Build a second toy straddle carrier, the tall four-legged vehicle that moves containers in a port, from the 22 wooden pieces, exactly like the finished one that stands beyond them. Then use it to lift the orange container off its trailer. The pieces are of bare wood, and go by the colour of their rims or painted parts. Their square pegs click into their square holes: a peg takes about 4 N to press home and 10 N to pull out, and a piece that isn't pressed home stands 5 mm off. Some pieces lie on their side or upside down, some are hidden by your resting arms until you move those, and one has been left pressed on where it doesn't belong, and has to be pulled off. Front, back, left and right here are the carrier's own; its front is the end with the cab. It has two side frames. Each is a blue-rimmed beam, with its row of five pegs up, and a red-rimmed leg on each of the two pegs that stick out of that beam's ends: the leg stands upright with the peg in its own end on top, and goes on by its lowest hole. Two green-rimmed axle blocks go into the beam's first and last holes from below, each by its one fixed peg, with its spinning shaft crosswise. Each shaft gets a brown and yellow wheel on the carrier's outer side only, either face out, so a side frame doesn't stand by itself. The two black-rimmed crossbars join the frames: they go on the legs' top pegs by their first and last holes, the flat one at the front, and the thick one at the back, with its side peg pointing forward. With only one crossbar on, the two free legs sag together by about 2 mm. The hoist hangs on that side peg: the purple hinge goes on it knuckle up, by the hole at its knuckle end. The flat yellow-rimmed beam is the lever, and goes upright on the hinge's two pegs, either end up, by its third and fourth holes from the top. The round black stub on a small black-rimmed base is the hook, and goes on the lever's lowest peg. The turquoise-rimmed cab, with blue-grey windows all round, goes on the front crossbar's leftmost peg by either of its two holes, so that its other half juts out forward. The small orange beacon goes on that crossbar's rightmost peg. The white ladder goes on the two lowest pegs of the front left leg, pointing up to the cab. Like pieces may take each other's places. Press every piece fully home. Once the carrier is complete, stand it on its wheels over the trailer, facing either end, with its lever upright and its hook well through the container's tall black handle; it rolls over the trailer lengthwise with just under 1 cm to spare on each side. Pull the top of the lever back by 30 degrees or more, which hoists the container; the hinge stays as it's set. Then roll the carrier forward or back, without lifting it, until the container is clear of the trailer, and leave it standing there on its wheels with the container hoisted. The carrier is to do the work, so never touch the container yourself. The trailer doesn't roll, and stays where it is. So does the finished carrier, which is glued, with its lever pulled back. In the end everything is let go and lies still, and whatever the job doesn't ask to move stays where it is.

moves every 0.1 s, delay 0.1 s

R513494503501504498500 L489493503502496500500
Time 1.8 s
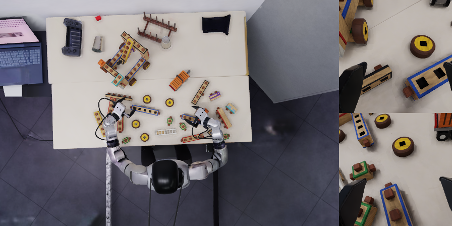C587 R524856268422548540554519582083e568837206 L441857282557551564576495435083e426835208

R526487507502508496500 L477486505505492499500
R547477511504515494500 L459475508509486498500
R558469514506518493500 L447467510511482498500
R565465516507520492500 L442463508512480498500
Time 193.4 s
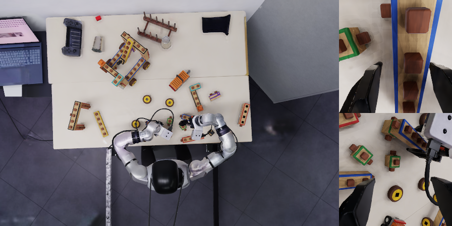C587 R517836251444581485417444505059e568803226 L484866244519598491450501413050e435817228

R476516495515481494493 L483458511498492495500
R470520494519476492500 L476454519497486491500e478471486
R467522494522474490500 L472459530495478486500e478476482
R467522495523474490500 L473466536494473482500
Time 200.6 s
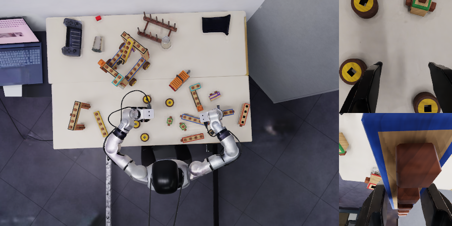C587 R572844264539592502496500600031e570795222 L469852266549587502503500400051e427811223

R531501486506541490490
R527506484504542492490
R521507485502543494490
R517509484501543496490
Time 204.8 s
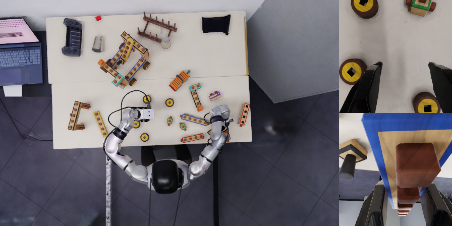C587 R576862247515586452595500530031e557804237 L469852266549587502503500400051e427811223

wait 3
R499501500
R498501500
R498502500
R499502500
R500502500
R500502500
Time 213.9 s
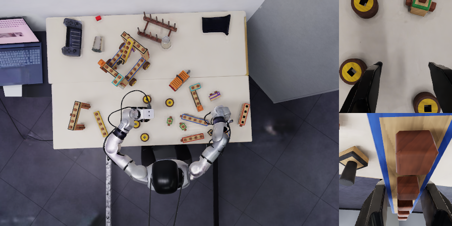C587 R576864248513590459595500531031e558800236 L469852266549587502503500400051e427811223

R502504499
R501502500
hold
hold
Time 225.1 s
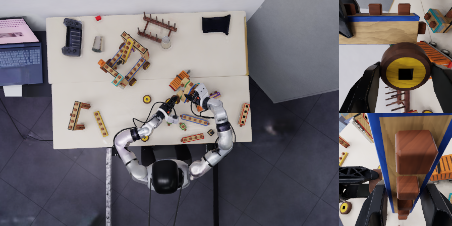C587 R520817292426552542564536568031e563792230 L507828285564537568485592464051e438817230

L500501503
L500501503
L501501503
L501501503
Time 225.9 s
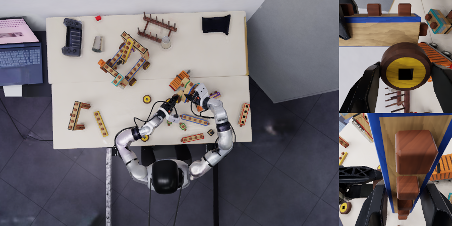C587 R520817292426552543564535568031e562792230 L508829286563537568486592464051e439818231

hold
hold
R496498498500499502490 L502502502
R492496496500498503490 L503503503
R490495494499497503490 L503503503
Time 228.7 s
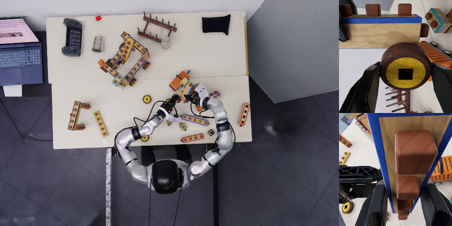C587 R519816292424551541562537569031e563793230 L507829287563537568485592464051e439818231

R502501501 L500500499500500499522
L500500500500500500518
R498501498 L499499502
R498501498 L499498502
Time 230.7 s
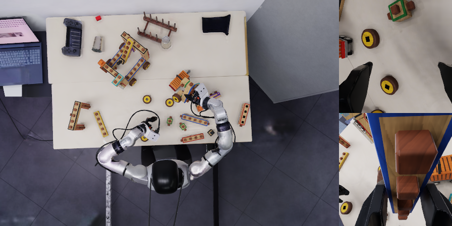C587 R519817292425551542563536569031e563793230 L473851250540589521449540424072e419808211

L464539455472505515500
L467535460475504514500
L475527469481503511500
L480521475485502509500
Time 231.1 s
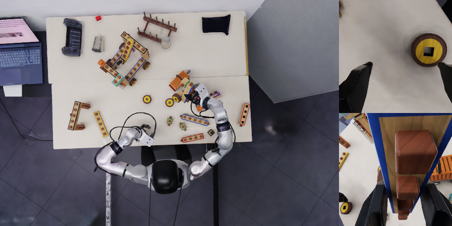C587 R519817292425551542563536569031e563793230 L462863237524597492440508420072e417809208

L488513484490501505500
L494509489494500502500
L497506492496500501500
L498505493496500500500
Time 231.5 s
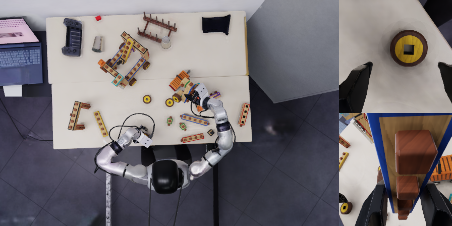C587 R519817292425551542563536569031e563793230 L460865235521597488440503420072e417809208

L498504494497500501500
L499504493497500500500
L499503495
L499502496
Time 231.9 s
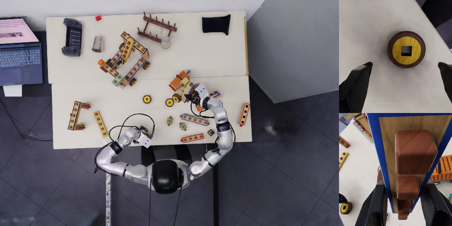C587 R519817292425551542563536569031e563793230 L459866234521597486440501420072e417809208

hold
hold
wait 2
L501503500
L502507499500499501500
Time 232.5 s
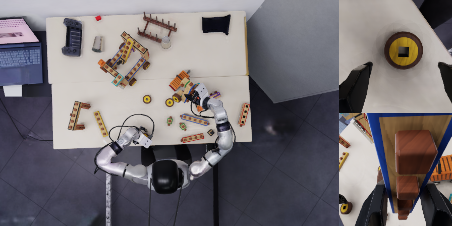C587 R519817292425551542563536569031e563793230 L459867234521597485440501420072e417810208

L503514498
L504519498
L505520498
L504519499
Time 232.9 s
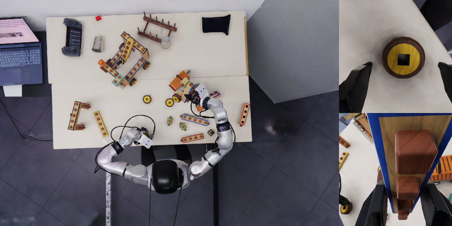C587 R519817292425551542563536569031e563793230 L461872232521597485440500420072e418812209

L502514500
L501511500
L501506501500500500460
L500503501500500500460
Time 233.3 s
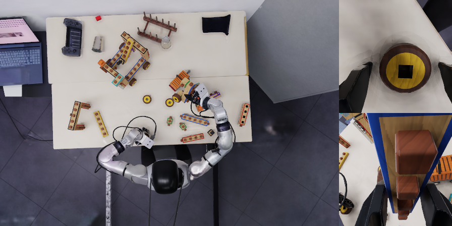C587 R519817292425551542563536569031e563793230 L461876232520597485441500419059e418814209

L500501501500501500460
L501500500500501500460
L501500500500501500460
L501500500500500500460
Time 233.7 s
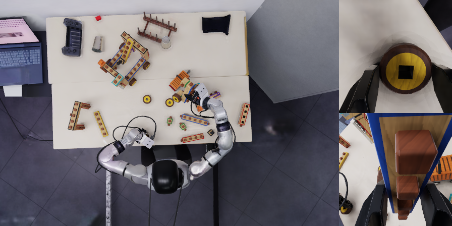C587 R519817292425551542563536569031e563793230 L461876232520597485441500419052e418814209

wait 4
L500493500
L501486500
R492506494499501503490 L503473504503501498490
R483513489499502506490 L506463510506501496490
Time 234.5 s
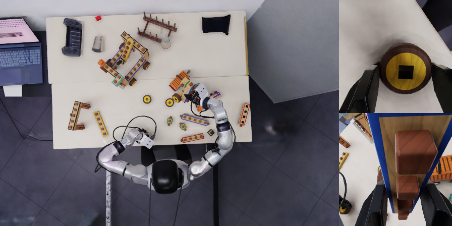C587 R519819291426551543564537567031e564796229 L462870233521597487440502420052e418812209

R467521479498502511490 L513453525513504491490
R456522474499502514490 L520447537518506487490
R450521471499502516490 L524443544522507485490
R450512473502502517490 L523442547523505484490
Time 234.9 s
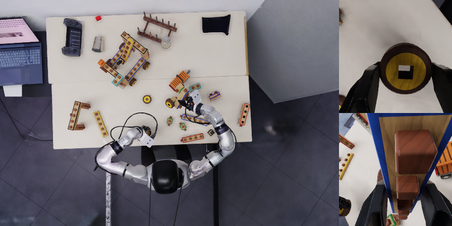C587 R505834281420544541560552560031e567809227 L468853245534594506436527428052e419807211

R451506477505503518490 L524441548524506483490
R454512476504504517490 L523440549524506483490
R459516477502503514490 L523439549525506483490
R464517479501503512490 L522439549524505483490
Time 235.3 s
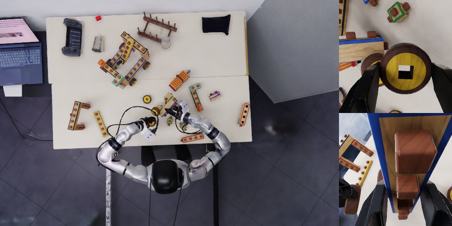C587 R489840272415527545550564558031e564826224 L478834262553581526439557445052e421806215

R474515484501502508490e484536490 L518451543521503486490
R481512487502501506490e486530489 L513463537516502490490
R491504493503500502490 L507481524510500494490
R496499497503500500490 L504491516506499497490e507506508
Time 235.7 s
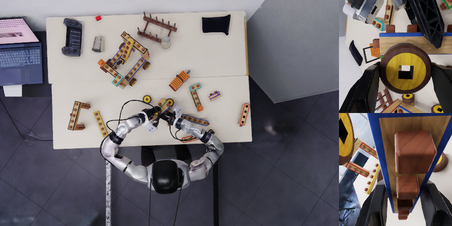C587 R483845269414522546547568556031e561834221 L483825272562570535444571457052e425806220

R498497497 L500495508503499498490e503505504
R498497496 L499493505
R497497496 L498491504
R498497496 L499492503
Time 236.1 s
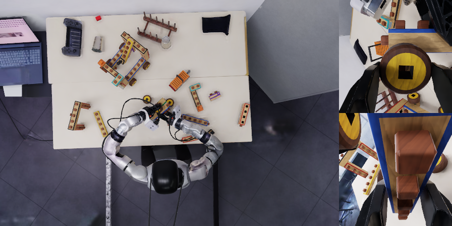C587 R483845269414522547548567556031e560835221 L483825273562569536445572457052e426808222

R498498497 L499493503
R499499498 L499493503
L499494502
L500496501
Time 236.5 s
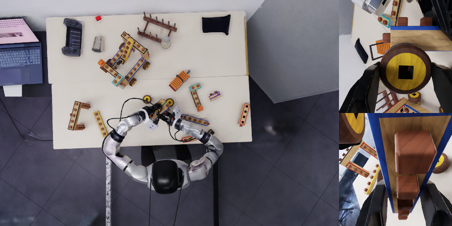C587 R482844268414521546547567557031e560835221 L483824274563568537446573458052e426808222

L500498500
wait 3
L499502502
L498504505499500500490
L498504505
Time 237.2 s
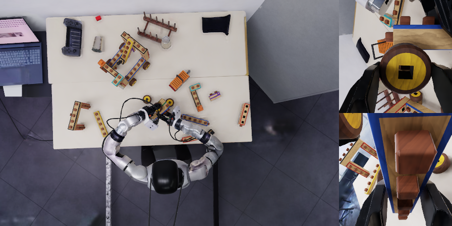C587 R482844268414521546547567557031e560835221 L483824274563568538446573458052e426808222

L499504503
L500504500
L501503499
L501503499
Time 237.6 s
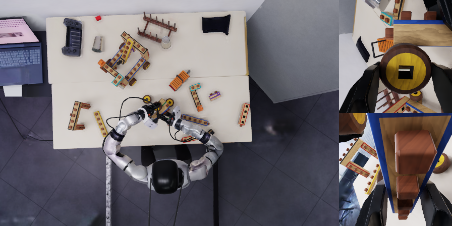C587 R482844268414521546547567557031e560835221 L483824275563568538446573458052e426808222

L500503500
hold
hold
hold
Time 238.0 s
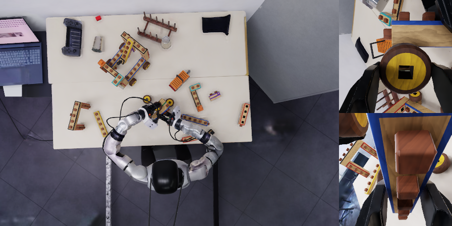C587 R482844268414521546547567557031e560835221 L483825275563569537446573458052e426808223

hold
L501501499
L501502499499501499490
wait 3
L501501500
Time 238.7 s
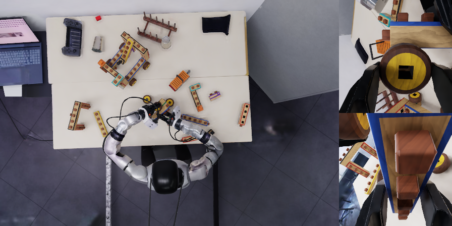C587 R482844268414521546547567557031e560835221 L483825275563568536446573458052e427808223

L502501501
L502502501
L501502501
L501501501
L501502502
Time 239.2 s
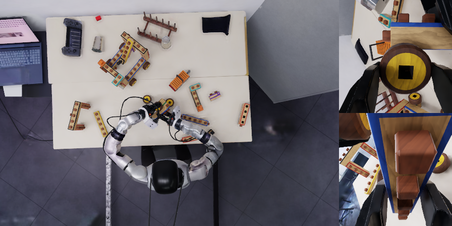C587 R482844268414521546547567557031e560835221 L483826275564568536446573457052e427809223

L501502502
L501503502
L501503502
L501502502
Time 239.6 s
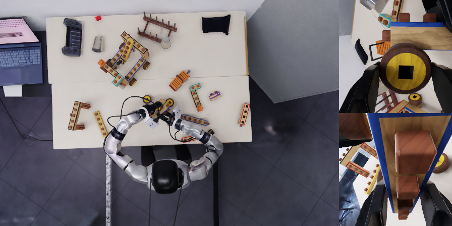C587 R482844268414521546547567557031e560835221 L484826276564568536446573457052e427809223

L501501501
hold
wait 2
R497497497501499501490 L501503501
R495494496502498502490 L502506502
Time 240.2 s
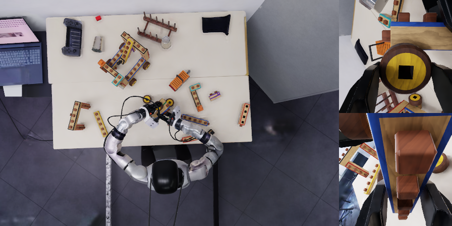C587 R483844268414522547548567557031e560835221 L484827276564568536446573457052e428809224

R493492495502497503490 L502507502499500501490
R492490494502496503490 L501507502
R492490494502496503490 L500506501
R493491494502497503490 L500504500
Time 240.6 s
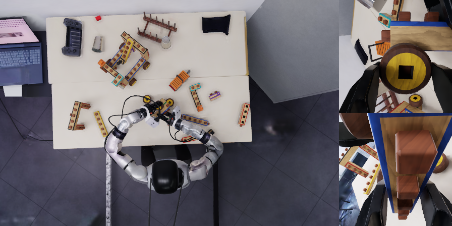C587 R483844268414522547548567557031e560835221 L485827277564568536446573458052e428809224

R493491495502497503490 L500504500
R493490495502497503490 L501504500
R495494497501498502490 L500501499
R498497498501499501490 L499499499500500501490
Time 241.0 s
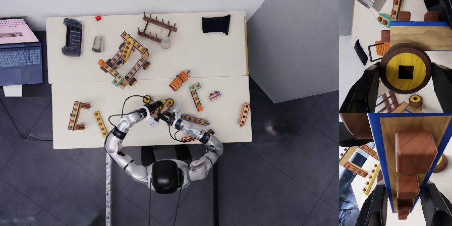C587 R483845268415522547548567557031e560835221 L485828277564568536446573457052e428809224

R499498499 L498496497
R499499500500499501490e497506497 L496494496
Re496506497 L496494497
R501500502 L497495499
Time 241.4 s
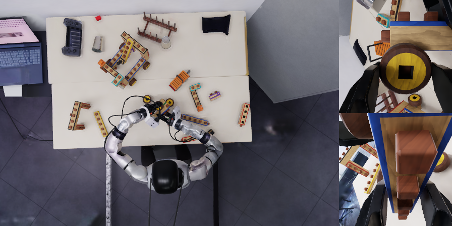C587 R482844267413521545546568557031e560836221 L484828276562570535445571457052e428809224

R502499503 L499495500
R502500502 L499495500
R502500502 L499495500
R501500502 L499496500
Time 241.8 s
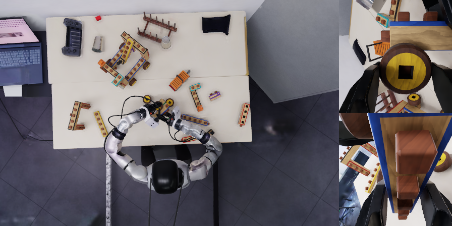C587 R482844267413521545546567558031e559837220 L484827276563569535445572457052e428809224

R502500502 L499496500
R502501502 L499497500
R502501502 L499498500
R502502502
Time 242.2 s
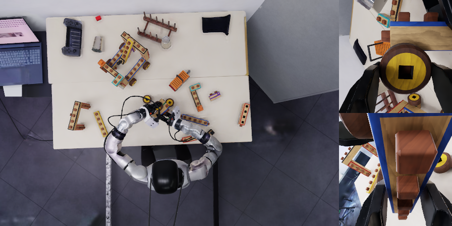C587 R482844267413520545546567558031e559837220 L484827276563569536446572457052e428809224

R502502502
R502502502
R501502502
R502502502 L500499500501500500521
R502502501 L500499500501500500521
R501502501 L500500500501500500517
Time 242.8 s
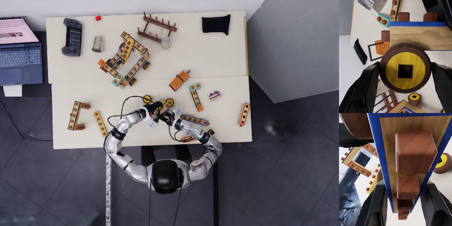C587 R483844269414521547548567557031e559837220 L483826276563569536446572457069e427809224

R497499496
R497499496
R497499496
R498499497
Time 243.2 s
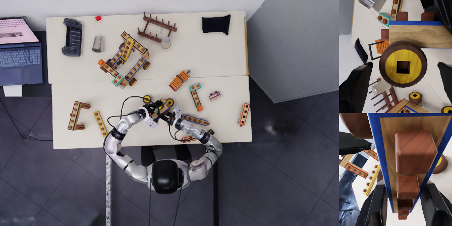C587 R483844269414521547547567557031e559837220 L484826276563569537446572458071e427809223

R498499498 L496496497
L492491495
R508491508506502496490 L487485491
R516483516513504493490 L486481489
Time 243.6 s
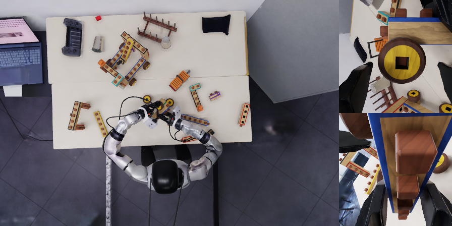C587 R483844268414521546547566558031e560835221 L481824275562569537446572457071e426808222

R530470529522507487490 L488483491
R539460538528509484490 L492486493
R543455541531509482490 L496492496
R542455540532509483490 L498495498
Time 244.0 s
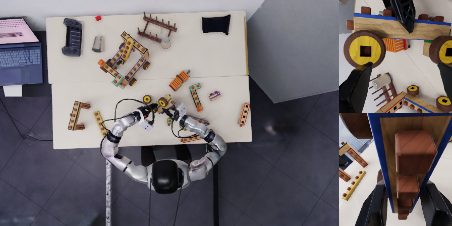C587 R494832279421520559561537570031e565828223 L477820272563569536445572458071e424806220

R540458538532508482490 L500497499
R540459537533507481490 L499498499
R536460533533505479490 L499498500
R533462529534503478490 L499498500
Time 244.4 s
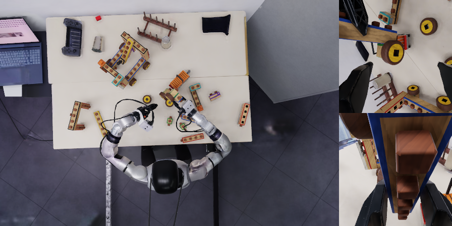C587 R507817291428512569568488573031e568818224 L477820272563569536445572458071e424806220

R529466524533501476490
R526470521533500475490
R524476517531498473490e500493503
R523481515530497472490
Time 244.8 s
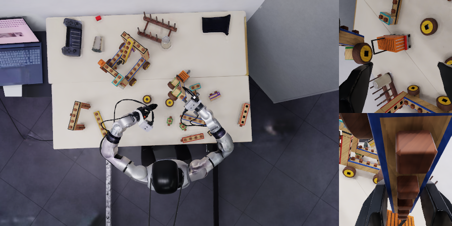C587 R513809297427508568553444563031e569814225 L477819272563569536445572458071e424806219

R523488512528496471490
R521490510527494470490
R520501507524493468490
R521508506522493467490
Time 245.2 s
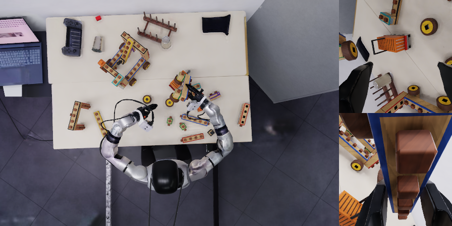C587 R517808299424513564525415547031e568812227 L477819272563569536445572458071e424806219

R523515504518492466490
R525519503516492465490
R530525503513492464490
R534530502510492464490
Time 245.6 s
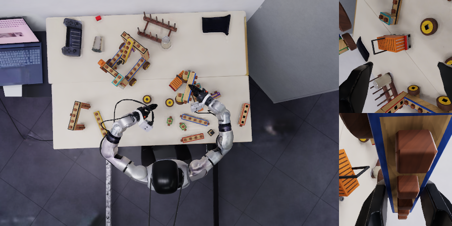C587 R525816299428537558474407527031e565808230 L477819272563569536445572458071e424806219

R541535502507493463490
R545540501504495462490
R551544498501496462490
R554545496499497462490
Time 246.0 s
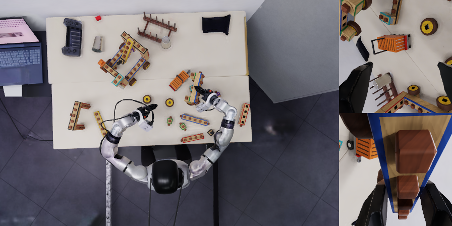C587 R538828299445563555433428515031e561803234 L477819272563569536445572458071e424806219

R560546492495500461490
R563544490494502461490
R565536489495503462490
R565533489494503463490
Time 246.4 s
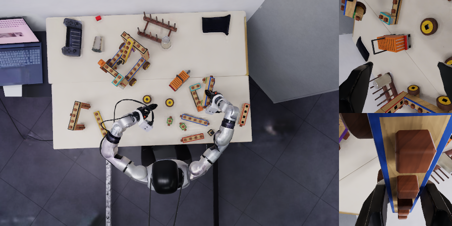C587 R558844295480585549407467519031e561801233 L477819272563569536445572458071e424806219

R567531486493505463490
R571530485492507463490
R570529484492507464490
R570527485492507465490
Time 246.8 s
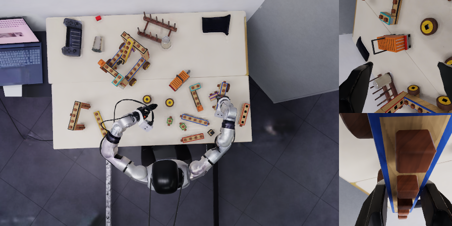C587 R576854290515590541403505523031e563803232 L477819272563569536445572458071e424806219

R548525490495505476490
R529521495499504487490
R518513498501503494490
R513507500502503497490
